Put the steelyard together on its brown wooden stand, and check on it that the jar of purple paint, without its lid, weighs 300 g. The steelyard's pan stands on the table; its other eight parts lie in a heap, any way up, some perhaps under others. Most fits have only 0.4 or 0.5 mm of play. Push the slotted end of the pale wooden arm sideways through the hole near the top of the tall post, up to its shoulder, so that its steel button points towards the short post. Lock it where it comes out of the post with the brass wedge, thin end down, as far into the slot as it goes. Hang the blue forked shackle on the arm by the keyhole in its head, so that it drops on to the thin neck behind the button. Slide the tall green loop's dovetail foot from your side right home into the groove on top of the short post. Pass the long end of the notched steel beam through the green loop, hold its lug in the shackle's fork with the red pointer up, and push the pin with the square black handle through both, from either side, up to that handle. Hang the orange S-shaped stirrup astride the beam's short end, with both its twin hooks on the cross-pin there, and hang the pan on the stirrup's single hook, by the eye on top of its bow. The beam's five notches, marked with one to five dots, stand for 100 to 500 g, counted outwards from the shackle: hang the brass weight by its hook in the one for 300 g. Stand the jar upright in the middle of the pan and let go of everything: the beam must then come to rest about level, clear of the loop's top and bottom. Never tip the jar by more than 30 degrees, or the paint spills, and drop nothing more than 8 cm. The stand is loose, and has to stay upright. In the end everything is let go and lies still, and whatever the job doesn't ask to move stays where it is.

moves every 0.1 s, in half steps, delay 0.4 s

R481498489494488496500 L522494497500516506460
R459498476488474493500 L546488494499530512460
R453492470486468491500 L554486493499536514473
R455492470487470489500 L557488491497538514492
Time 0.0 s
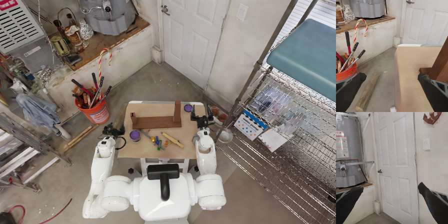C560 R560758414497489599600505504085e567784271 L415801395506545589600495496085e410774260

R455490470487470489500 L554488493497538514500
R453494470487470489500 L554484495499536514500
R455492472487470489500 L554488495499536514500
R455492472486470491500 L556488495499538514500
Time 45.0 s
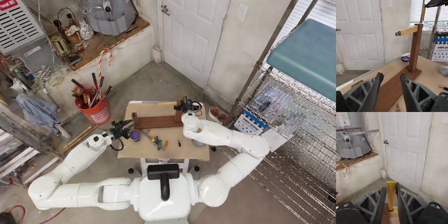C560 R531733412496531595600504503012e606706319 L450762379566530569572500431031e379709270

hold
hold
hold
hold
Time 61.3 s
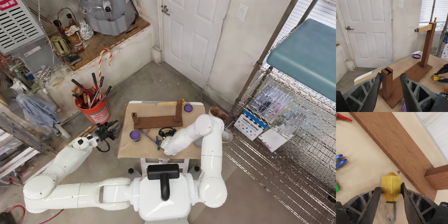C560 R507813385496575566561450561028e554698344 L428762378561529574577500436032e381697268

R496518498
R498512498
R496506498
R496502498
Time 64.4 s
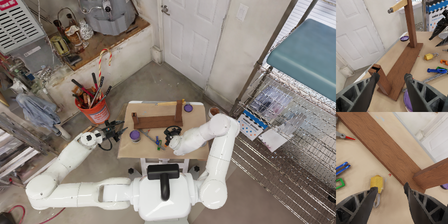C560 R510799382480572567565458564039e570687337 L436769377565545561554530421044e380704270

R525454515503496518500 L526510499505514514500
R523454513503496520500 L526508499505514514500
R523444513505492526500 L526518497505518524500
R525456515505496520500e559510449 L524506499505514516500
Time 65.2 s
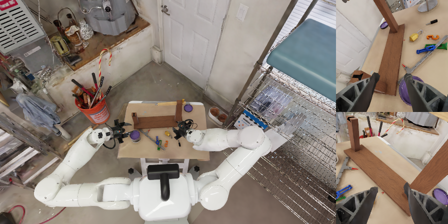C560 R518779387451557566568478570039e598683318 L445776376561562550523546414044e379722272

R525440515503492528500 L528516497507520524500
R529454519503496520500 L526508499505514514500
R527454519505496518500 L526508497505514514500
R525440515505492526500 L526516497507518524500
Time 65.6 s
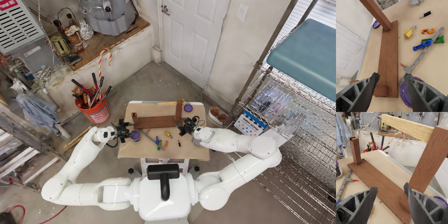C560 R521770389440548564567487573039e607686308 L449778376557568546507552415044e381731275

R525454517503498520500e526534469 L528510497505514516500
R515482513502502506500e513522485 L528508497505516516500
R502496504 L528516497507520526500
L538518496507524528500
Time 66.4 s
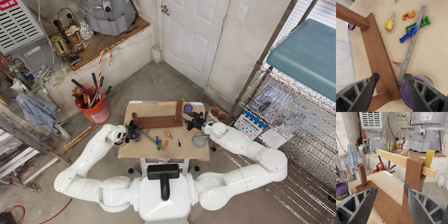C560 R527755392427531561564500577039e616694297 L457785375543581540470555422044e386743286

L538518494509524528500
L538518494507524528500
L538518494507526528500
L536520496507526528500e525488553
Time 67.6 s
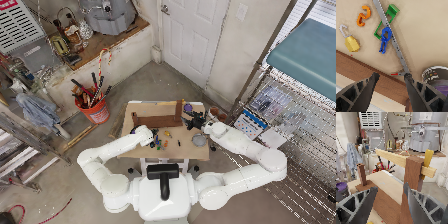C560 R527755392427531561564500577039e616694297 L476797374504591542412523459044e403748314

L514510501503512516500e526466535
L516512501505512518500e534456542
L522512499505516518500
L510508500503508512500
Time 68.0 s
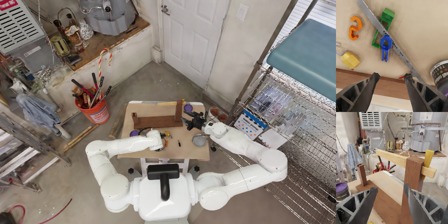C560 R527755392427531561564500577039e616694297 L482801373494589546404506474044e411743324

L508506500504506510500e525468523
L512506501504508510500e529462527
L514506501503510512500
L512508501503510512500
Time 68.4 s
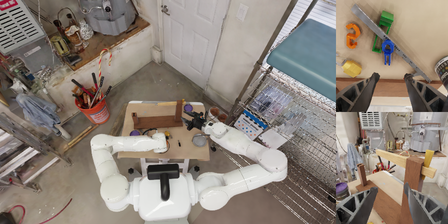C560 R527755392427531561564500577039e616694297 L485803373488586549402496482044e417737331

L512508501503510512500e537470522
L508504500502506508500e531458522
L502498504
hold
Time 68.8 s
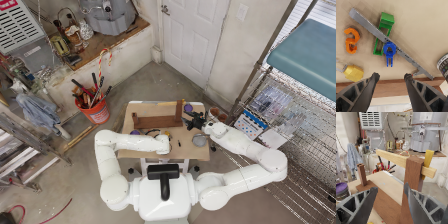C560 R527755392427531561564500577039e616694297 L487805373484584552401489488044e422732335

hold
hold
hold
hold
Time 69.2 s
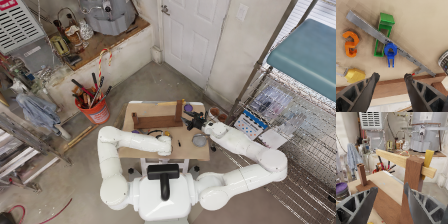C560 R527755392427531561564500577039e616694297 L488805373482583553402484491044e426728337

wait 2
L498522508500500500488
L495540514500498498488
L492542510498498500493e512492505
L494534508e516482509
L491524516
L491524512
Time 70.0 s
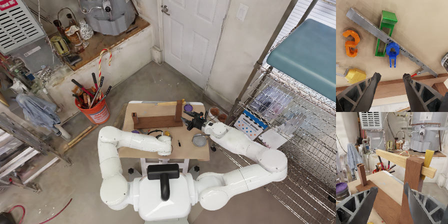C560 R527755392427531561564500577039e616694297 L489808374482583553402485491037e427728337

L496518508
L498516504e514482507
L498514506e516478509
L493510512
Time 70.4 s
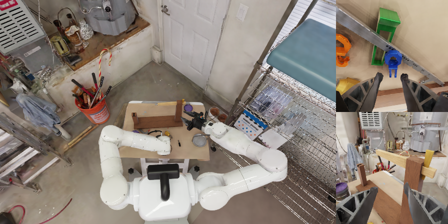C560 R527755392427531561564500577039e616694297 L487814377482583553402485490033e429727338

L494512510
L496514506
L498510502e510490504
L500506498e510488504
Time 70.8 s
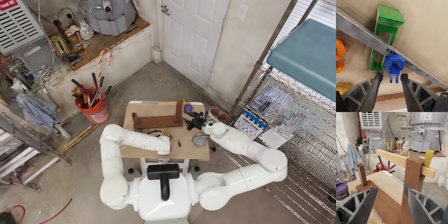C560 R527755392427531561564500577039e616694297 L487817377482583552402485491033e431725339

hold
hold
hold
hold
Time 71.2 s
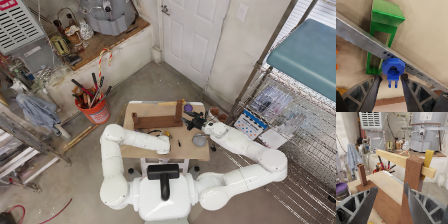C560 R527755392427531561564500577039e616694297 L487819379482583552402485490033e432725339

L500500500500500498467
L500500500500500498467
L498500500500498500480
L500500500500500500488
L500500500500500500488
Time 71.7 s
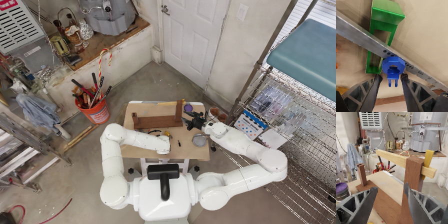C560 R527755392427531561564500577039e616694297 L487819379482583553402485490027e432724340

L500500500500500500488
hold
hold
hold
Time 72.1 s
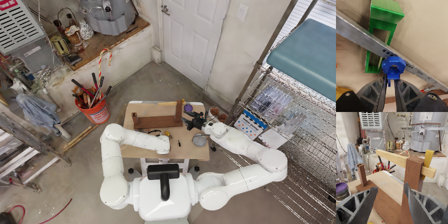C560 R527755392427531561564500577039e616694297 L486819379482583553402485490013e432724340

hold
L500488500
L500474500
L502464500
L500464502
L500466500e502460502
L500466500e504456502
L502476504
L500492500
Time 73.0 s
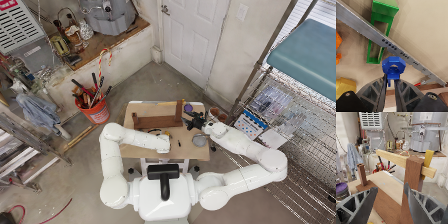C560 R527755392427531561564500577039e616694297 L486814379482583553402485490013e431721340

hold
hold
hold
hold
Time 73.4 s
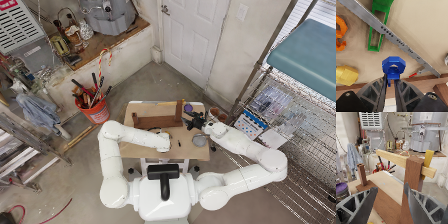C560 R527755392427531561564500577039e616694297 L486809379482583553402485490013e431715340

L498482502494490490490
L496466504487478479490
L495452512485474475490
L495452512485474475490
L495452514487474475490e467476484
L495454514487474475490e471476485
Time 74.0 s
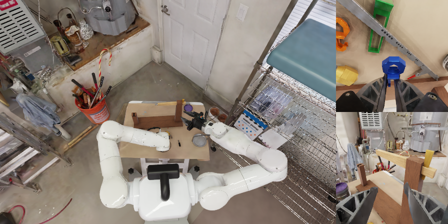C560 R527755392427531561564500577039e616694297 L486808378483586548402489485013e429715339

L493454518487472477490
L491456518485472477490
L493458518485474477490
L491458520487474475490
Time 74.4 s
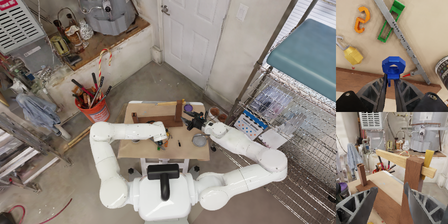C560 R527755392427531561564500577039e616694297 L485799379491593535405503468013e421712336

L493462520487472475490
L491466522485472477490e481494487
L491468522483472477490e486494491
L489466527485472477490
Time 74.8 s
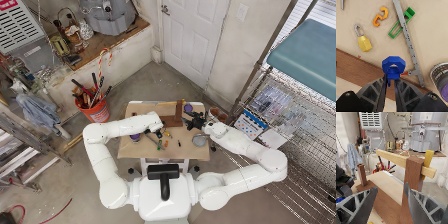C560 R527755392427531561564500577039e616694297 L483791381501597523415513450013e415710333

L491468528487472475490
L491472526485474477490
L491474526483474477490
L491474528485472475490
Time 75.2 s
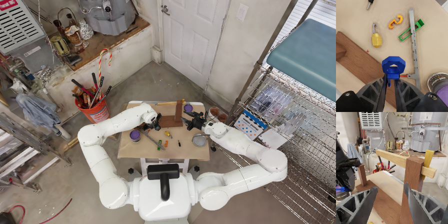C560 R527755392427531561564500577039e616694297 L482784385514598513429519432013e411710331

L489476527485472475490
L489478529483472477490
L488480531483472477490e500502500
L488480533483472477490e500502500
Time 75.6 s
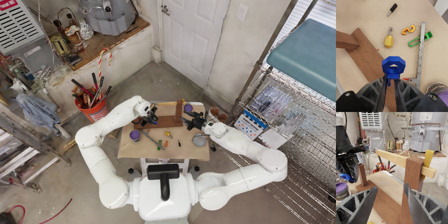C560 R527755392427531561564500577039e616694297 L481778389528596506446521419013e409711329

L486482535485472479490
L488484537485472477490
L490488536483474477490
L490490538483472477490
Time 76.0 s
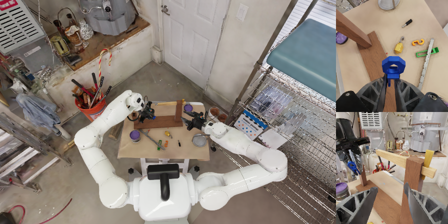C560 R527755392427531561564500577039e616694297 L480773394544590502466518408013e408713329

L492490536485474477490
L494494532487478481490
L497494526489484485490
L503496518492488490490
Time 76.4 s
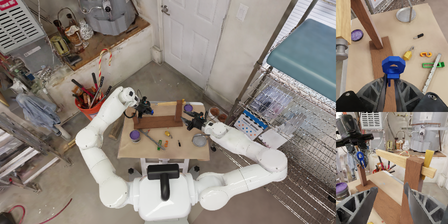C560 R527755392427531561564500577039e616694297 L478769401557582502487511401013e409715329

L507498514494490494490
L512500511496494494490
L513500511496494494490
L510500510496492494490
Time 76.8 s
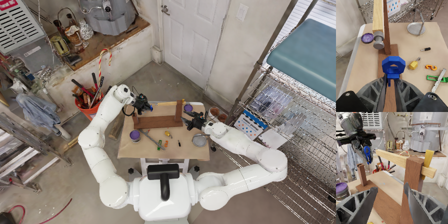C560 R527755392427531561564500577039e616694297 L477767407567574504502504400013e410718330

L510500508496494494490
L504500504e504492504
Le504490502
L498502504
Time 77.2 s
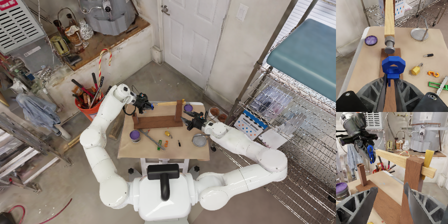C560 R527755392427531561564500577039e616694297 L479767409570572505507501400013e412719331

hold
hold
hold
hold
